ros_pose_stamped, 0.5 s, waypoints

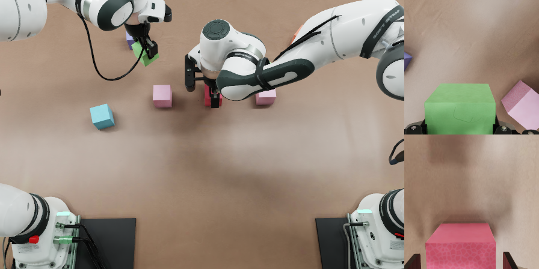R 425 -12 32, 0 0 -100, 100 1 0, 89. L 533 219 152, 0 0 -100, -76 -65 0, 59. Camera -98 24 1029, 35 1 -94, -1 -100 -1
right_pose: {position: {x: 0.4255, y: -0.0119, z: 0.0321}, orientation: {x: -0.702, y: -0.712, z: 0.001, w: 0.002}}
right_gripper: {position: 0.0891}
left_pose: {position: {x: 0.5330, y: 0.2186, z: 0.1521}, orientation: {x: 0.908, y: -0.418, z: 0.000, w: 0.000}}
left_gripper: {position: 0.0586}

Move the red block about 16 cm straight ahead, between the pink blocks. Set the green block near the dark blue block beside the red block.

right_pose: {position: {x: 0.4357, y: -0.0297, z: 0.1082}, orientation: {x: -0.756, y: -0.655, z: 0.002, w: -0.002}}
right_gripper: {position: 0.0892}
left_pose: {position: {x: 0.5327, y: 0.2187, z: 0.1511}, orientation: {x: 0.908, y: -0.418, z: -0.001, w: 0.000}}
left_gripper: {position: 0.0187}
